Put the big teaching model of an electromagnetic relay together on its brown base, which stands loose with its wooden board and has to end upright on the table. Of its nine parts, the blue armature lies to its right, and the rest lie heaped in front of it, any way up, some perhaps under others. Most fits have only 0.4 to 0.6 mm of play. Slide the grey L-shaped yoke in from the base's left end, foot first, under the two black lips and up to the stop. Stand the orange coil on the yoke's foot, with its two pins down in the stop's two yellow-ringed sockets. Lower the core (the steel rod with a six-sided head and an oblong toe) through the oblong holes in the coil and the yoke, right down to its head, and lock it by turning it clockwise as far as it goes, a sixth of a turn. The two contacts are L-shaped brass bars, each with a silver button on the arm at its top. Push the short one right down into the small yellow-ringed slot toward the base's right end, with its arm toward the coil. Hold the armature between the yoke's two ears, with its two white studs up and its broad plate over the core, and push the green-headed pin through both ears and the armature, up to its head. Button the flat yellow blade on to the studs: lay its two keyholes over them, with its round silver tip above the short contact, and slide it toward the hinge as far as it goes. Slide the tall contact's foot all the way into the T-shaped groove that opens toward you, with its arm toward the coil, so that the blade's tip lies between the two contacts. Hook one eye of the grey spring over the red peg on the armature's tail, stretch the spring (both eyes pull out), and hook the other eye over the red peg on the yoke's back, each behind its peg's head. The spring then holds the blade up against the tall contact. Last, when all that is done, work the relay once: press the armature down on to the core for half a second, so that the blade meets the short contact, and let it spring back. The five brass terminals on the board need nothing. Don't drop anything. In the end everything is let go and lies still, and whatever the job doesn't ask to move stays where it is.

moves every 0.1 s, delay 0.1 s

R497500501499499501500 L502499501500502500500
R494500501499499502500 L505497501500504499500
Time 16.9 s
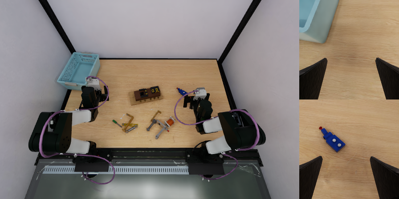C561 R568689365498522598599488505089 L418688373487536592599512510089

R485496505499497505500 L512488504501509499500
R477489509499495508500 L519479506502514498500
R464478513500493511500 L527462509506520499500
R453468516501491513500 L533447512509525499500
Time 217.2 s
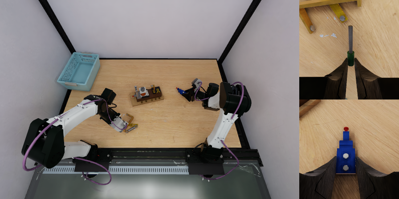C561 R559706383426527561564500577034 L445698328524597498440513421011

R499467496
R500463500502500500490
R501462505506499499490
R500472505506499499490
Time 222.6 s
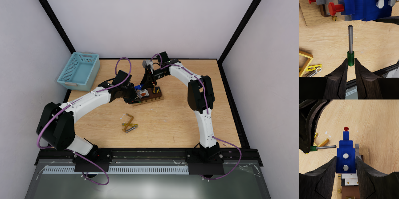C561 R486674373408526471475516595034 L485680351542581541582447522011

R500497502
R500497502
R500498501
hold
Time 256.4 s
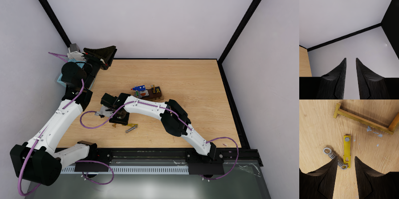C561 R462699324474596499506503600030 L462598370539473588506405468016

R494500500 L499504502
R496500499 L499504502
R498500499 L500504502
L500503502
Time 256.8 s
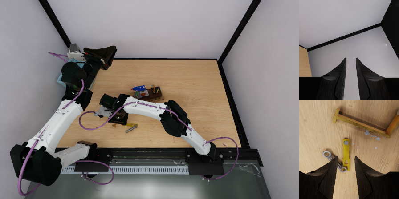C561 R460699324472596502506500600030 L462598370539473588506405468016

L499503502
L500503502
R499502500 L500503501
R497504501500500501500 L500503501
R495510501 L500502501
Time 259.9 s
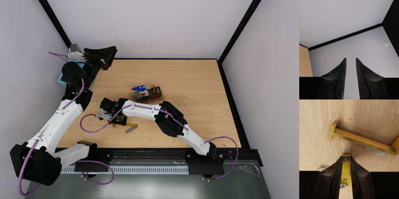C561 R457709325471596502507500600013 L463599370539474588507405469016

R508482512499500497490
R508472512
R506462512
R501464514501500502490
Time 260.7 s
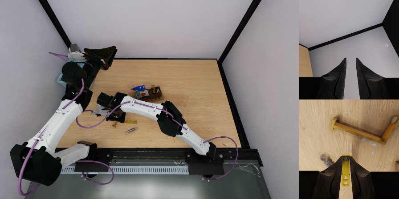C561 R456700326473596501507501600013 L463599370539474588507405469016

R503491512
R502491512
R501491512
R501492511
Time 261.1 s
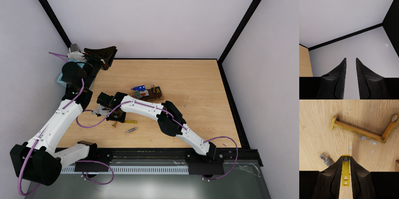C561 R457699326473596501507501600013 L463599370539474588507405469016

R500493508
R500496504
R499496500
R498497498
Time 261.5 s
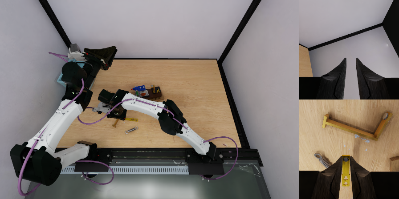C561 R457698329472596502507500600013 L463599370539474588507405469016

R498498498
R499498498
R499498499
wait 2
R498497501497504502490
R496495501495507505490 L499500500
R492484508489515511490
R489475514484523516490
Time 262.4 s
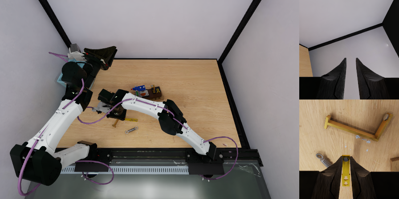C561 R457698329471596500509502600013 L463599370539474588507405469016

R488462528480531522490
R486450538478535527490
R487438543476535530490
R488430543475534533490
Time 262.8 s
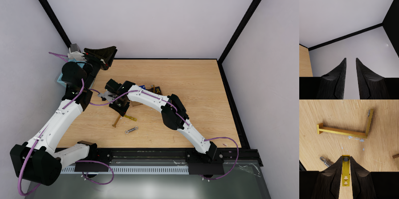C561 R457694337458590493535523591013 L463599370539474588507405469016

R492428543474531533490
R496430543472529534490
R502431544470527534490
R508432546469525534490
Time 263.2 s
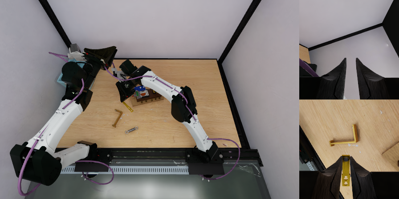C561 R458678354432573493552554566013 L463599370539474588507405469016

R515429548468522534490 L502500498501502496500
R519424550469519535490 L505500497502504492500
R525420547469515535490 L510521498497506486500
R529418545469511535490 L514548500490508482500
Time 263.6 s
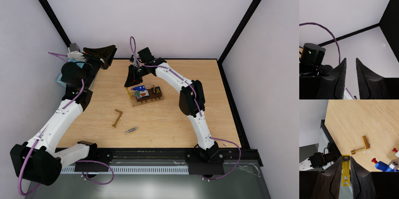C561 R464667369416553495549580534013 L462598370539472588505406467016

R528427537472507531490 L520581503480509483507
R527437531476503526490 L520595505474509486507
R518457520484500518490 L519590504474507490508
R510473512491499512490 L517581503477506493500
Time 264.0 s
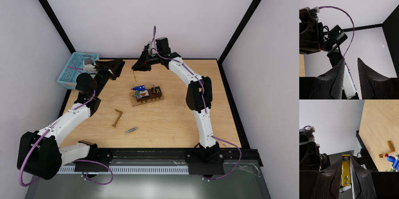C561 R476647387403524500524597499013 L469620371544482588489402485023

R501487505496497507490 L516559506483504496500
R497497501498497505490 L514543509488502498500
R497501502499498503490 L510523508493501498500
R497503502 L507511505497500498500
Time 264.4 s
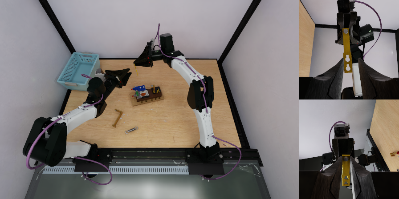C561 R478641389402518499518598494013 L474639373548498588487401505025

R498505502 L504502503
R498505502 L502497501
R498505502 L502496500
R498505501 L501496500
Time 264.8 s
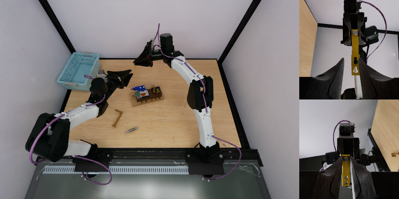C561 R478640389401516498516598494013 L475642374548499588487401506025

R499504501 L501497500
L501497500
L501497500
hold
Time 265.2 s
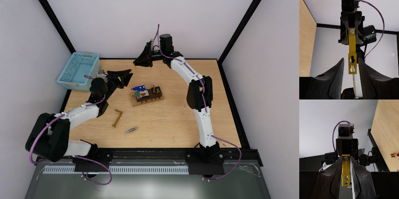C561 R478641390401515498516599494013 L475641374547499588486401506025

hold
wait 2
L501499502
L502499505
L506499511501501499500
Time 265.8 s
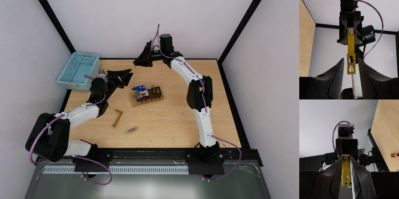C561 R478641390401515498516599494013 L475640375547498588485401506025

L509500517
L512501519
L512501519
L510498514
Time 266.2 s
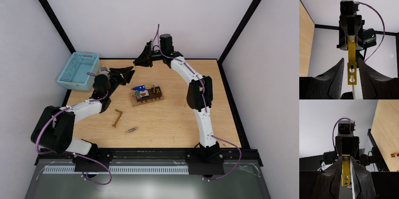C561 R478641390401515498516599494013 L478641380548498588484401506025

L507498511
L503499506
L502500504
L500501502
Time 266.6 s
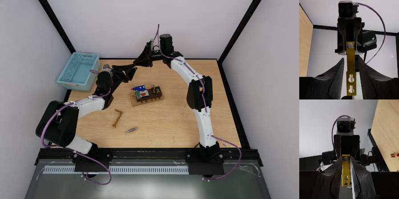C561 R478641390401515498516599494013 L480640383548497588484401505025

L500502501
hold
hold
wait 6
L500501500499500500474
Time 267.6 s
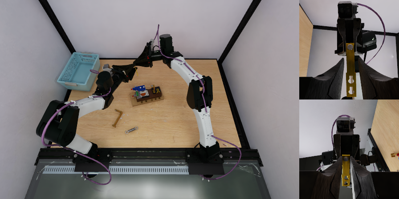C561 R478642389401516498516599494013 L480640384548497588484401505025

L500501500499500500474
L500501500499500500484
L500500500499500500488
L500500500499500500488
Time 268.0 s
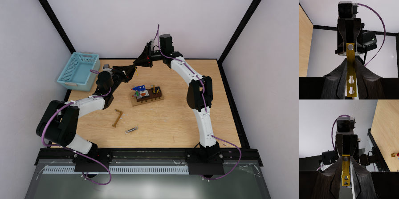C561 R478642390401516498516599494013 L480641384548497588484401505013

L500500500499500500488
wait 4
R500500500500500500514
R500500499500500500513
R503500500500500500512
R506499500
R514496500 L500497499
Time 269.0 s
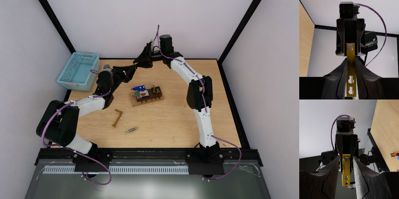C561 R478642389401516498516598493025 L480642384548499588484402507013

R521494499501499500500 L500496499
R526491499 L500496499
R530485500 L499494500
R528483501502501501500 L497493501503500499490
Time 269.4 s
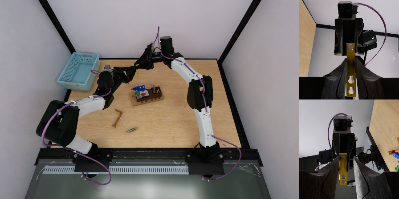C561 R480645389402517496517598492025 L481643384549501587485402509013

R524481501503502501500 L497492501504499499490
R522477501508502503500 L501499500504501505490
R521470500515501504500 L503508501503502511490
R536464508528505505500 L511521502504506524490
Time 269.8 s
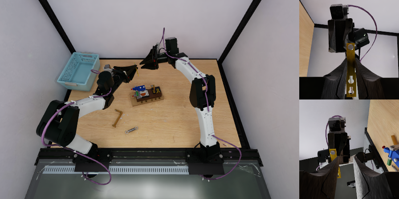C561 R487649392402519499519598489025 L481641384549498587485401506013

R552460518541508505500 L517532503505509535490
R570461529551516502500 L523541502507514544490
R581463538558523499500 L526550500507517549490
R578471537559529494500 L526556498508520551490
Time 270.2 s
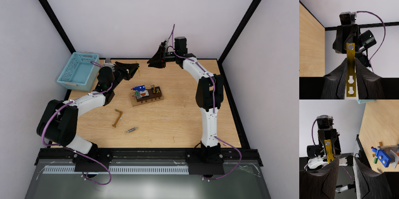C561 R497648395402517507518598506025 L484640385551499586505400496013

R569476534560531490500 L525557495509523551490
R558480526559532486500 L525554491511526550490
R549481520559533483500 L523551488512528549490
R538483504558531481500 L520548485513529547490
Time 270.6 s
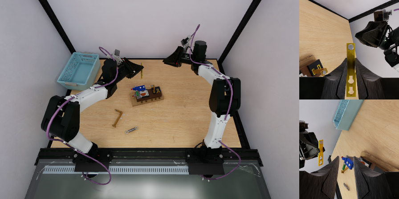C561 R522651403412516545537583542025 L490647387562514577549416476013

R530481493558529480500 L518546484514531545490
R512483473555521480500 L515545482514532543490
R495484458551513481500 L513545481514534541490
R473485443545500483500 L512545479513535538490
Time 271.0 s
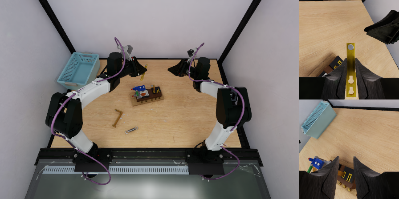C561 R530661395427512568562553558025 L495651387571526565567447448013

R462486436540492484500 L511545477512536536490
R458484435536484487500 L510545475511537533490
R457486434532480489500 L509545473510537530490
R460486439528478493505 L508544472507537527490
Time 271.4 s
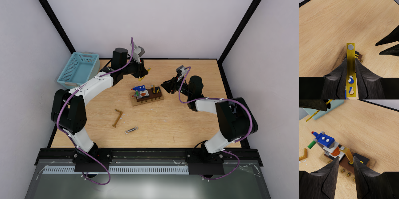C561 R517667372420508560560525576025 L498656385577539551561480423013

R463488441523477495505 L508544471506536524490
R473486458518482498500 L508542474503532519490
R482483472514488501500 L508540475501528515490
R491480487511494503500 L507539479498521510490
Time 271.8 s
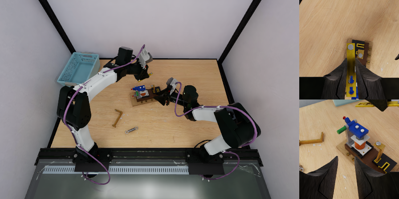C561 R507670355410508542543509590030 L500662382579550535540502408013

R495479495509497503500 L506537482496515506490
R497479498508499504500 L505535482493510504490
R497478499508499504500 L504534481492508503490
R497479499507499504500 L503533481490507502490
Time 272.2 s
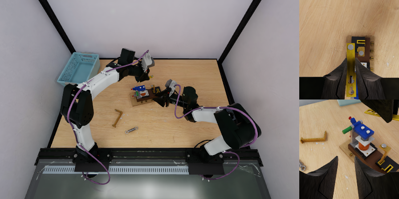C561 R506670353408508540540507591030 L500666382579553530530508405013

R497480499507499504500 L503533480490506502490
R497482499507499503500 L503532481490506502490
R498487500505499503500 L503531481490506502490
R499494500 L503529482490506502490
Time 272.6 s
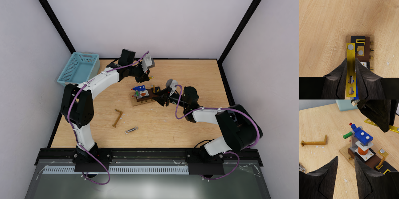C561 R505666352408503539539503592030 L500667382579554529530508405013

L503529482490506502490
L503528481490506501490
R500503501 L502526482491505502490
R500503501 L500519486493503501490
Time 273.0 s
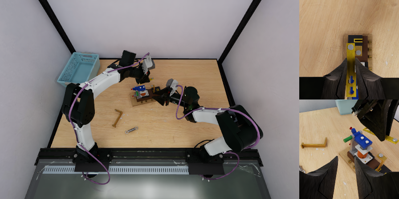C561 R505664352408501539539501592030 L501669381580555526528506404013

R500503501 L500508492496502501490
R500503501 L499501496
R500503501 L499498499
R500503501 L499498500
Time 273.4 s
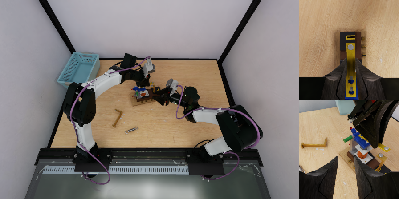C561 R505664352408501539539501592030 L501675377580557520524500403013

R500503501 L499498501
R500503501 L500497502
R500503501 L500497502
R500503501 L500497502
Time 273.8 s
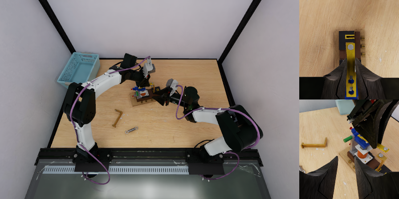C561 R505665352408501539539501592030 L501675376580557519524499403013

L500497502
L500497502
L500497502
L500497502
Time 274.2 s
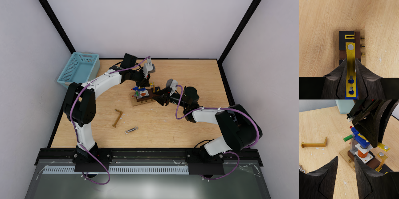C561 R505665352408501539539502592030 L501675376580557519524499403013

L499499502
L497501502500500500490
L497503503
L498504503501502500490
L500505501499502499490
L500506501
L502506500497501499490
L503505499496500499490
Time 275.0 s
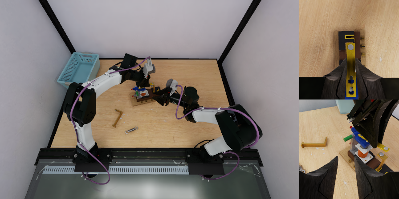C561 R505665352408501539539502592030 L501675376580557518523500403013

L503503500498501499490
L504503500
L503502501500502499490
L503502502
L503503502
L504503502498500499490
L504503501
L505503501497499499490
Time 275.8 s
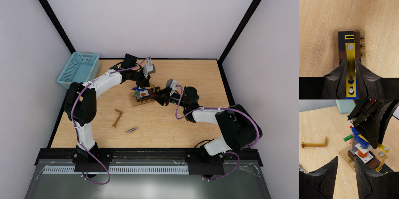C561 R505665352408502539539502592030 L501676376580557518522499403013

L505503501
L505503502499500500490
L505502501
L504502501
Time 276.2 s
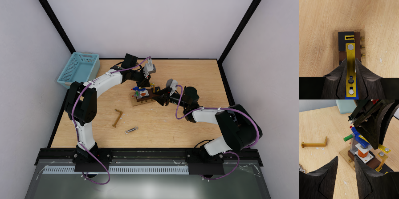C561 R505665352408502539539502592030 L502676377580557518523499403013

L504501501
L504501501
L503501501
L503500501
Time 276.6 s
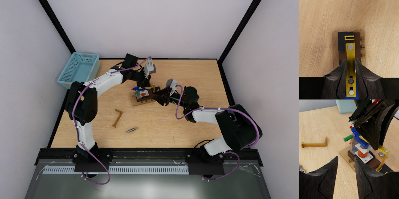C561 R505665352408502539539502592030 L502677377580558517522498403013

L503500501
L503500501
L502500501
hold
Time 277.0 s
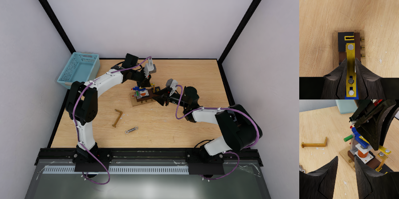C561 R505665352408502539539502592030 L502677377580558517523498403013

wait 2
L499500501
L497501502499499500490
L497502502500500501490
L498503502
L498504501499500502490
L499504500498500503490
L499505500497499504490
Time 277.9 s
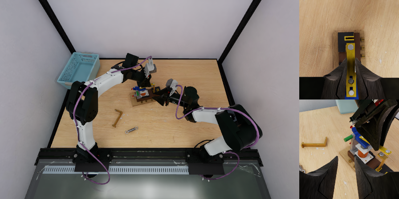C561 R505665352408502539539502592030 L502677377580558517523497403013

L499505500497498504490
L498506500499499504490
L498506500500500504490
L498506500500501504490
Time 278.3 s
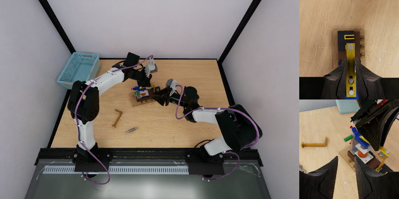C561 R505665352408502539539502592030 L502677377578561516524496403013

L499506500500501504490
L498506500500501503490
L498505500
L498505499
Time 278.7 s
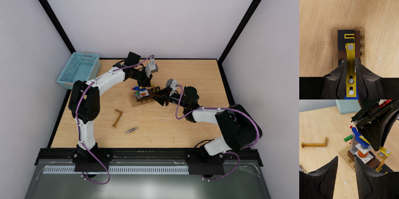C561 R505665352408502539539502592030 L502677377576563516525495403013

L498505499
L498505499
L499504500
L499502500
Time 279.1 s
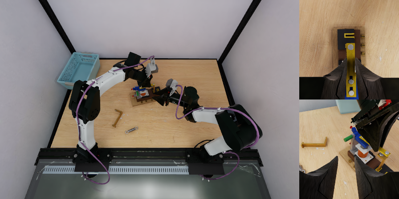C561 R505665352408502539539502592030 L502678377576564516524496403013

hold
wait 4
L499501501500500501490
L500501501501501502490
L500502501500500503490
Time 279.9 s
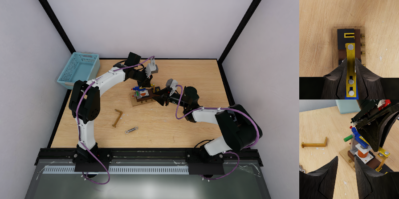C561 R505665352408502539539502592030 L502678377575564516523496403013

L500503501498499504490
L500504500497498505490
L500505500497497505490
L498504501498498504490
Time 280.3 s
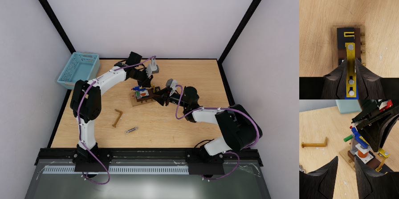C561 R505665352408502539539502592030 L502679377573566515523496403013

L496503502499499503490
L495502502
L494502501500500502490
L494501501
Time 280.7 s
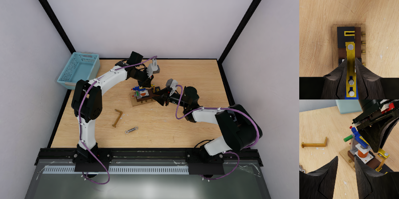C561 R505665352408502539539502592030 L502679377572568515524496403013

L493501500499499501490
L492501500498498501490
L492501499497497501490
L491501499498498501490
L490502499498498502490
L489502499
L488502499499499502490
L488502499498499502490
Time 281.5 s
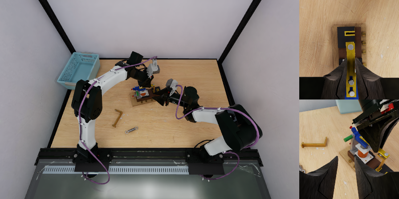C561 R505665352408502539539502592030 L502680377572568515523497403013

L488502498497498502490
L489502497497498502490
L489502497497498502490
L489502497497498502490
L489502497497498502490
L490502497497498502490
L490502497497498502490
L490502497497498502490
L491502496497498502490
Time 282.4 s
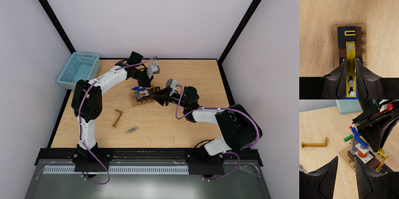C561 R505665352408502539539502592030 L502680377572568515522497403013

L492502496497498502490
L493502497497498502490
L493502497498498502490
L494502497498499502490
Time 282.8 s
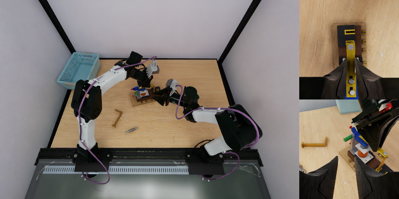C561 R505665352408502539539502592030 L501680377572568514523497403013

L495502498
L496501499
hold
hold
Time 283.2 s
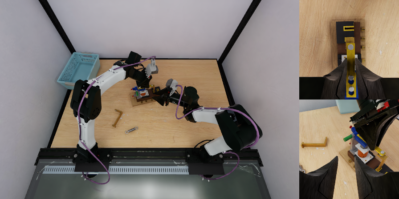C561 R505665352408502539539502592030 L500680376571569513523495403013

hold
L501500500500500500516
L500500500500500500516
L498499499500500500514
L501494500501501498500
L495490498500501499500
